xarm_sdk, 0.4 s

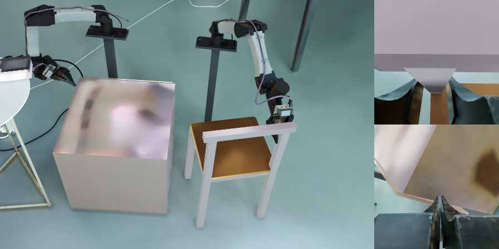R 232 -425 423, 55 79 -26, 51 -56 -65, 0. L 604 594 594, 89 29 -36, 31 -95 0, 31. Camera 1708 303 1802, -68 -6 -73, -12 99 4
right.set_servo_cartesian([231.6, -425.1, 422.9, -111.8, -45.8, -18.6])
right.set_gripper_position(0)
left.set_servo_cartesian([603.9, 593.9, 594.1, -179.9, -69.2, 18.0])
left.set_gripper_position(304)

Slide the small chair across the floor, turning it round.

right.set_servo_cartesian([231.5, -424.9, 423.1, -111.7, -45.8, -18.7])
left.set_servo_cartesian([547.1, 588.4, 579.9, -173.2, -64.1, 22.1])
left.set_gripper_position(0)
